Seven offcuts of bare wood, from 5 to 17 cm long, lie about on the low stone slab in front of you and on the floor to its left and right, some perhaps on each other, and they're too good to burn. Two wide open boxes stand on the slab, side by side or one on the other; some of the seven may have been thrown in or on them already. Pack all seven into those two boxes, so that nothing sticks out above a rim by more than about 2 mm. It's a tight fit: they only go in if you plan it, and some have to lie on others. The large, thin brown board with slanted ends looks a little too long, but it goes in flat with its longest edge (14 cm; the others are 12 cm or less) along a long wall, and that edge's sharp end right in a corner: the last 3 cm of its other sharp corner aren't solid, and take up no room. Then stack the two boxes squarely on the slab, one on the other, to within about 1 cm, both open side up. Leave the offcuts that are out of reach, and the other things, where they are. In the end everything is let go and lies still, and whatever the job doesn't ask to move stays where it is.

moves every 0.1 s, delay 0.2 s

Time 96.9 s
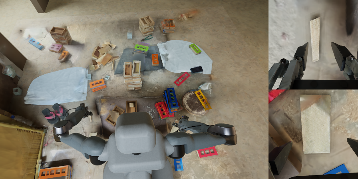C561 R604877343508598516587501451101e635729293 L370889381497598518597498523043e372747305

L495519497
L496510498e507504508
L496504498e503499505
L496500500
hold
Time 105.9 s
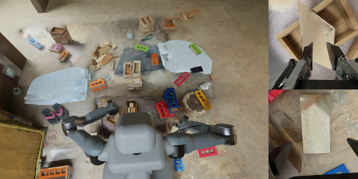C561 R604877343508598516587501451101e635729293 L441862377493598516592500540026e380753315

hold
hold
L500506500500500500540
L500511500500500500540
L499516499500500500540
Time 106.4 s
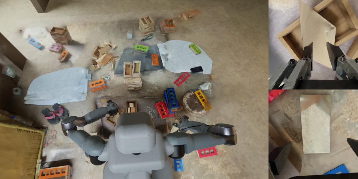C561 R604877343508598516587501451101e635729293 L441863377493598516592500540036e381753314

L499518499500500500540
L499518498500500501535
L499518498500500501522
L500519498499500500508
L498519499
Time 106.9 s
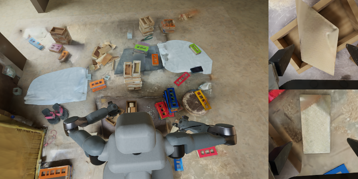C561 R604877343508598516587501451101e635729293 L442870377493598517592500540100e383756315

L498517499
L499516498e505511496
L500510498e503508496
L500504498
hold
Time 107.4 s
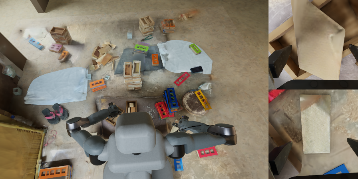C561 R604877343508598516587501451101e635729293 L441878377493598516592500540101e385759315

hold
hold
L500500500501500500460
L500500500501500500460
L500500499500500500460
L500500499500500500460
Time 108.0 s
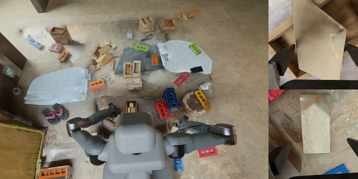C561 R604877343508598516587501451101e635729293 L441878377493598517592500540087e385760314

L501500499500500500460
L500500499500500500460
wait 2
L500492500
L500484500
L511478517500509500490
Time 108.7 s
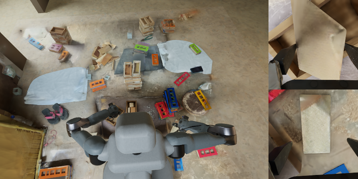C561 R604877343508598516587501451101e635729293 L441877376493598516592500540087e386759316

L522475533500518500490
L528480544501523500490
L527487546501525500490
L519494535501519500490e518495523
L510495526501512501490
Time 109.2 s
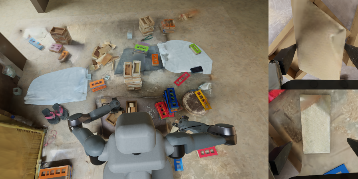C561 R604877343508598516587501451101e635729293 L452868389499599516600500509087e389756322

L501499512500505501490
L501498506
L499499503
L499499502
L499499502
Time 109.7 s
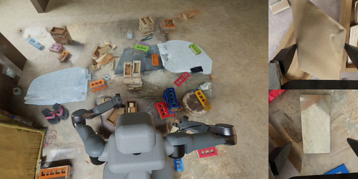C561 R604877343508598516587501451101e635729293 L455867396500599517600500498087e394755328

L499499502
L499499502
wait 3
L508501500
L517503499
L536507497
L547511495e530511515
L553513494e536512516
L549513495
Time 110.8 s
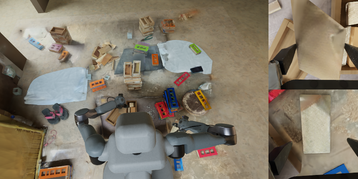C561 R604877343508598516587501451101e635729293 L467869395500598517600500499087e401758331

L536512496
L525512495
L511514497
L507514498
L502509498
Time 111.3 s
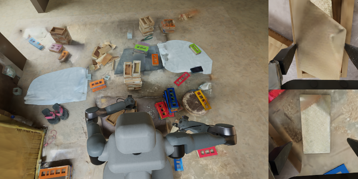C561 R604877343508598516587501451101e635729293 L485875394500598517600500498087e414763336

L500504499
hold
hold
L501501499
L501501499
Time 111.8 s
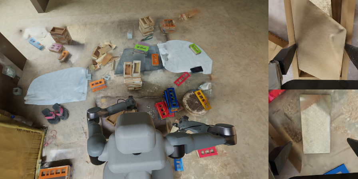C561 R604877343508598516587501451101e635729293 L485877394500599517600500498087e416764336

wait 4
L500502500
L500504500
L499505501501500500490
L499504503
L499503503
L500502504
L500501502e503496505
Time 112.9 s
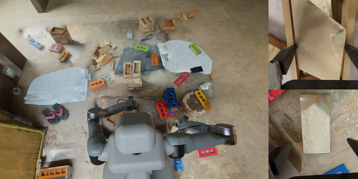C561 R604877343508598516587501451101e635729293 L485879395500598518600500499087e417764336

Le502495504
hold
hold
hold
L500499501500500500514
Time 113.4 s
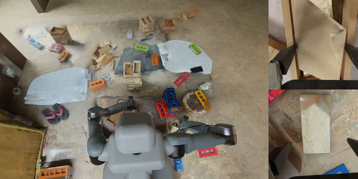C561 R604877343508598516587501451101e635729293 L485879395500598518600500498087e418764337

hold
L500492501
L500486500500500500496
L501472502
L502463502
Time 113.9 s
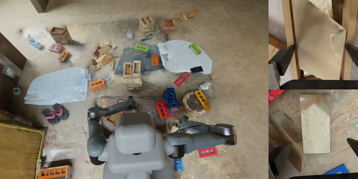C561 R604877343508598516587501451101e635729293 L484877395500598517600501498090e417762337

L502469501
L501477500
L499489498
L499497499
L499501499
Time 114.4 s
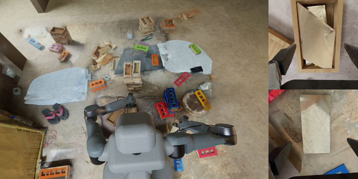C561 R604877343508598516587501451101e635729293 L485864396500598518600500499088e413758339

L499501499
L499501499
L499501499
L499501499
L499501499
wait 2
L491502502500498500487
L482502506500497500487
L464503514500493500491
L453503520500490500500
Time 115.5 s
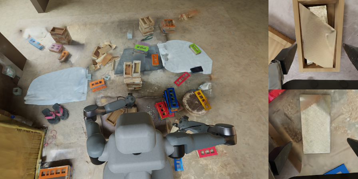C561 R604877343508598516587501451101e635729293 L482865396500598518600500500077e410757338

L441504526500488500500
L438504527501488500500
L434504528501487500500
L435504527500487500500
L439504526500488500500
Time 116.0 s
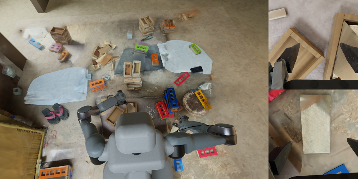C561 R604877343508598516587501451101e635729293 L454868407497598517598500519076e402755334

L443506524501488500500
L460509517501492500500
L475510510500495500500
L490507504
L497502502
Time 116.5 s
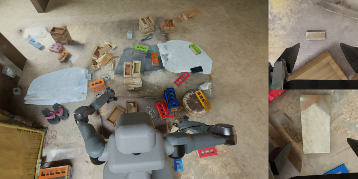C561 R604877343508598516587501451101e635729293 L431871416494598516594500535076e398754333

hold
L501499501
L502499501
L501499501
L501500501
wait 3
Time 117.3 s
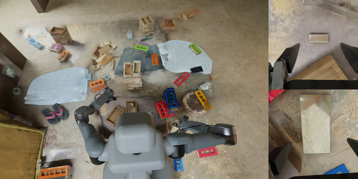C561 R604877343508598516587501451101e635729293 L430872416494598516594500535076e399754333

hold
L500508501
L500516501
L499527498500501501500
L497534497
L496530497
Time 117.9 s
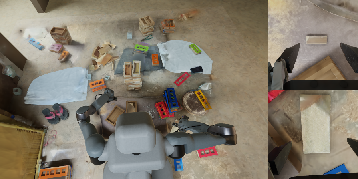C561 R604877343508598516587501451101e635729293 L431877417494598518594499534076e402756334

L495522498
L495510500
L497504498
hold
hold
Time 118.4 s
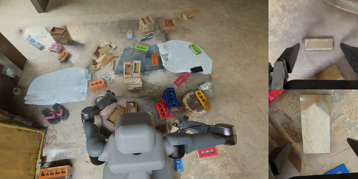C561 R604877343508598516587501451101e635729293 L430886417494598517594500534076e408760334

hold
L499500499500500500460
L499500500500500500460
L500500500500500500460
L500500500500500500460
L501500500500500500460
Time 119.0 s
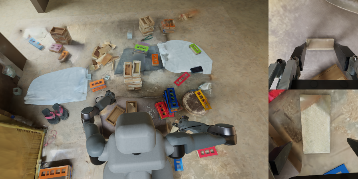C561 R604877343508598516587501451101e635729293 L430886416494598517594500534050e407760334

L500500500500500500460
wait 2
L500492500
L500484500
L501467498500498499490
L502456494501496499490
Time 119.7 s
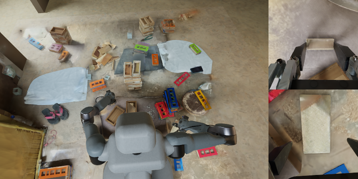C561 R604877343508598516587501451101e635729293 L429884416493598516594501534050e404759332

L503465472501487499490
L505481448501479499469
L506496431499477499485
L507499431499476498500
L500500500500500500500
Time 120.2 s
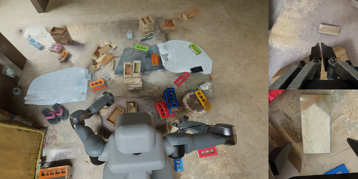C561 R604877343508598516587501451101e635729293 L427871398487598515579501561000e390756324

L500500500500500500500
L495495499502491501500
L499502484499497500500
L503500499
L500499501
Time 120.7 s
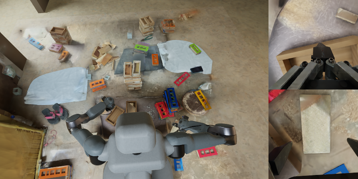C561 R604877343508598516587501451101e635729293 L427871391486598513573501568000e386757319

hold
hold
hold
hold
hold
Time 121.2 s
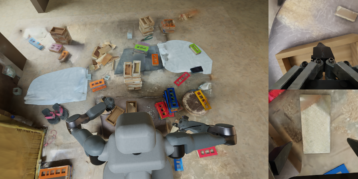C561 R604877343508598516587501451101e635729293 L427871391486598514573501568000e387757319

L500496503499496499540
L501494505499492499540
L501494513499484498536
L503496515498478497516
L500498521498472496505
L500499523498468496500
L499500523498467496500
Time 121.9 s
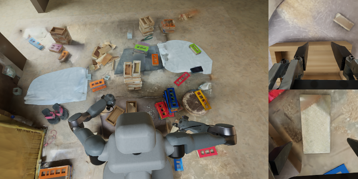C561 R604877343508598516587501451101e635729293 L428869397488599507548500588043e392760322

L500500523498468495500e527518508
L499501522499467495500e527519505
L501503520500466494500
L501504517500470495500
L500504517500473496500
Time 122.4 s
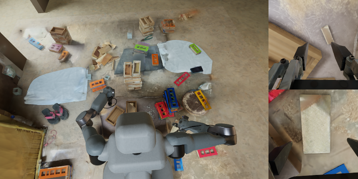C561 R604877343508598516587501451101e635729293 L429869409495600500491500600043e404766327

L501507512500481497500e522512503
L500509507500489498500e520513499
L504509499499494497500
L501504498
hold
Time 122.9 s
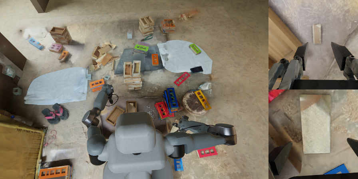C561 R604877343508598516587501451101e635729293 L429872414500600500463500593043e412770330

hold
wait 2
L501509499
L501518498
L501528496
L499534496
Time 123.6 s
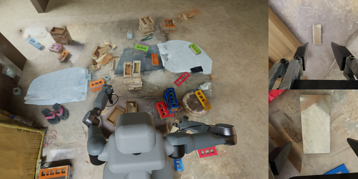C561 R604877343508598516587501451101e635729293 L429875415500600501463500593043e415770330

L499528495
L497520496e517504503
L498509500e510503501
L502503499
hold
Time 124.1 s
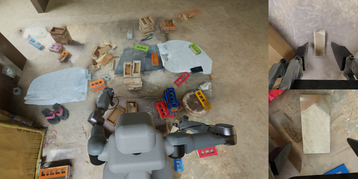C561 R604877343508598516587501451101e635729293 L429886414500600500463500593043e422772332

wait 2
L500501500
hold
L500501500
L501501501
hold
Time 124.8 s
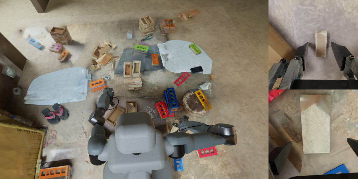C561 R604877343508598516587501451101e635729293 L429887413500600500463500593043e424772332

L500502500
L500502500
L500500500
hold
hold
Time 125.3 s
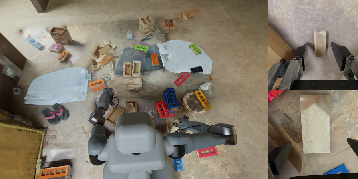C561 R604877343508598516587501451101e635729293 L429887414500600500463500593043e424772333

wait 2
L499501499500500500460
L499500500500500500460
L500500500500500500469
L500500500500500500483
L500491500500500500483
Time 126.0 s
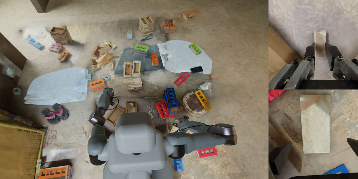C561 R604877343508598516587501451101e635729293 L429887414500600500463500593019e423772332

L500481500500500500483
L505466498501507500490
L511455493501513500490
L522468484502525500490
L531485476502536499490
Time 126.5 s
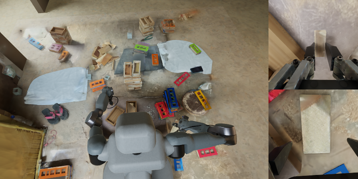C561 R604877343508598516587501451101e635729293 L429875410500600498469502595019e415773327

L534499466500539500490
L530499467500538500490
L530500469500536500490
L527501471501534500490
L520505478501525500490
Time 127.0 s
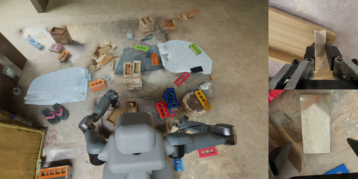C561 R604877343508598516587501451101e635729293 L444872396500600499533501594019e405774319

L513508486500515500490
L506506494500507500490
L502502499e498496503
Le497496503
L499499502
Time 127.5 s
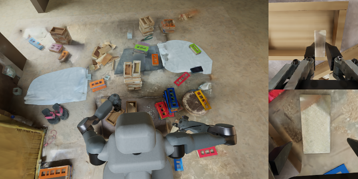C561 R604877343508598516587501451101e635729293 L450874389501600499556501583019e403774317

L501499502
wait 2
L500504503
L500510503501500501490
L499515501
L499517498
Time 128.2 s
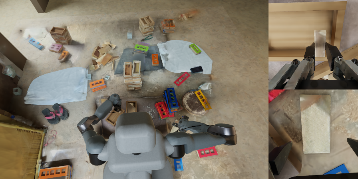C561 R604877343508598516587501451101e635729293 L450876391500600500556500583019e403774318

L498518497
L498518498
L498514498e503499504
L498510498e501498504
L497504499
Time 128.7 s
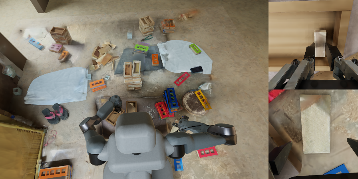C561 R604877343508598516587501451101e635729293 L451883391500600500556500583019e406775319

L498501500
L500501500
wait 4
L500500500500500500514
L500499500500500500507
L500491500500500500505
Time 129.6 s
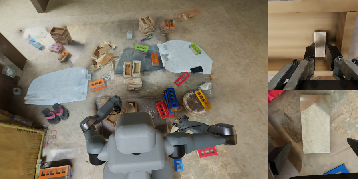C561 R604877343508598516587501451101e635729293 L450884391499600500556500583020e405774319

L500482499
L495467497500505500500
L490456493500510500500
L477467483501522500500
L469483473501532499500
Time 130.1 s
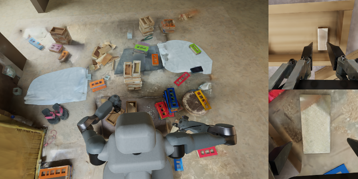C561 R604877343508598516587501451101e635729293 L447873388499600499561502579026e398771317

L461497465500535500500
L462499465500535500500
L463500464500535500500
L462500464499535500500
L462500464499534500500e469450494
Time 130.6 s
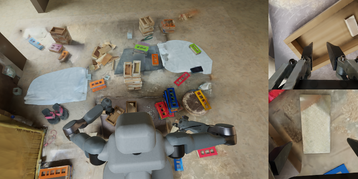C561 R604877343508598516587501451101e635729293 L428869374500600501596500528026e380756308

L462500464500534501500e472428512
L456499464499536502500
L455499462499537502500
L454498463499535502500
L461499462498534500500e488470484
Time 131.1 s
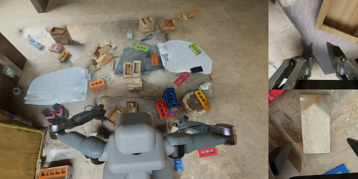C561 R604877343508598516587501451101e635729293 L409869357500600502594500465026e367733305

L462499464499534500500e490472484
L459499465499533501500
L461500464499533500500
L462500465499533500500
L464507467499530500500
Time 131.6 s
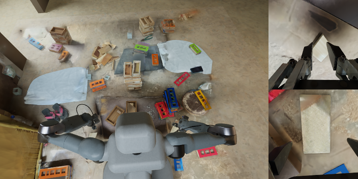C561 R604877343508598516587501451101e635729293 L389869340500600501553500415026e362720297

L467513471500528500500
L477517481500517501500
L488519488499507501500
L497512498500503500500
L497504498e500505498
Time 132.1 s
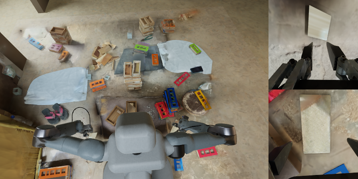C561 R604877343508598516587501451101e635729293 L376875329500600500516500401026e360717291

Le499503495
hold
hold
hold
hold
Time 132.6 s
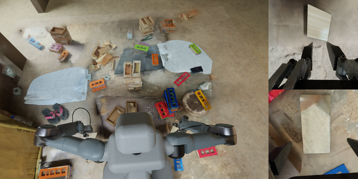C561 R604877343508598516587501451101e635729293 L376876328500600500516500401026e361719294

L503508500500501500540
L507515501500503500540
L513528502499505500540
L515538503500506500529
L511537501500505500518
L503532498499502500508
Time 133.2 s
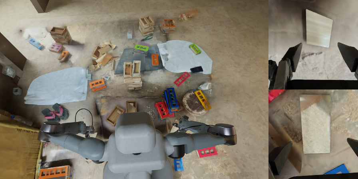C561 R604877343508598516587501451101e635729293 L381886330500600500509500400077e364725300

L498523500
L498517502e505516502
L498509501e501509497
L500504500
L501500501
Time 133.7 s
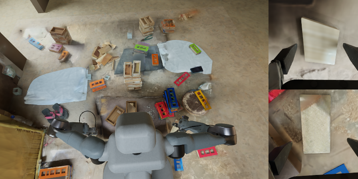C561 R604877343508598516587501451101e635729293 L381897329500600499508499400084e368734307

hold
hold
L501500501500500500460
L501500501500500500460
L501500500500500500460
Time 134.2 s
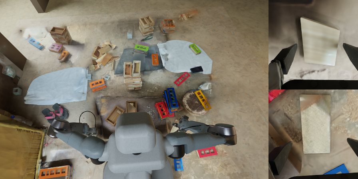C561 R604877343508598516587501451101e635729293 L381897329500600499508499400074e368734307

L501500500500500500460
L501492501500500500460
L500483501500500500460
L500465500
L501452498
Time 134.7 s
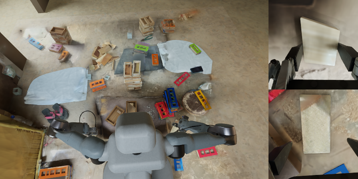C561 R604877343508598516587501451101e635729293 L381894329500600499508500400061e367731304

L514447510501495499490
L527448520501490499490e488478470
L544465534501485498490e498496495
L553484543502481498490
L556496545501480499490
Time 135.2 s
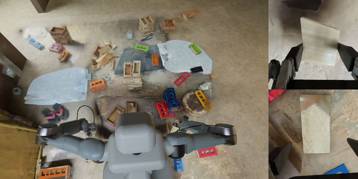C561 R604877343508598516587501451101e635729293 L388871335499600499523499403061e362722297

L552499542500479500490
L550500543500479500490
L549501544501480500490
L549501544501479500490
L545499545500480501490e543493559
